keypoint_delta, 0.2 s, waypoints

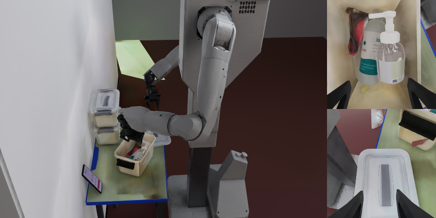R -56 1215 1770, 18 61 -77, -97 -1 -23, 42. L -157 1183 1418, 15 96 23, 90 -4 -43, 72. Base. Camera 1351, 0 56 83, 100 0 0

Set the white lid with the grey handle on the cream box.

R501500500494499498503499501 L511494498498503502490497506 B500500500
